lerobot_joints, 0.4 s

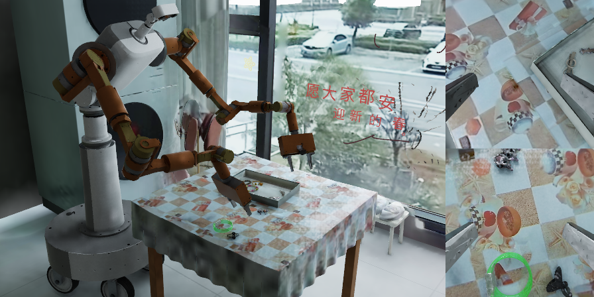R joints -3 50 32 -91 50 60 5, 526 -177 64, 27 34 -90, 82 -57 4, 84. L joints -1 77 -69 -62 -35 72 23, 676 232 95, 33 -41 -85, -78 -63 0, 84. Camera 999 -1677 881, -32 88 -34, 94 34 0
{"right_j1.pos": -3.4, "right_j2.pos": 49.6, "right_j3.pos": 32.1, "right_j4.pos": -90.6, "right_j5.pos": 49.7, "right_j6.pos": 60.2, "right_j7.pos": 4.6, "right_grip.pos": 100, "left_j1.pos": -0.7, "left_j2.pos": 77.1, "left_j3.pos": -69.3, "left_j4.pos": -62.0, "left_j5.pos": -35.4, "left_j6.pos": 71.6, "left_j7.pos": 22.5, "left_grip.pos": 100}

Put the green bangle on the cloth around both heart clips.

{"right_j1.pos": -3.3, "right_j2.pos": 39.5, "right_j3.pos": 25.9, "right_j4.pos": -97.5, "right_j5.pos": 59.1, "right_j6.pos": 55.3, "right_j7.pos": -3.3, "right_grip.pos": 100, "left_j1.pos": -0.7, "left_j2.pos": 77.1, "left_j3.pos": -69.3, "left_j4.pos": -62.0, "left_j5.pos": -35.4, "left_j6.pos": 71.6, "left_j7.pos": 22.5, "left_grip.pos": 100}
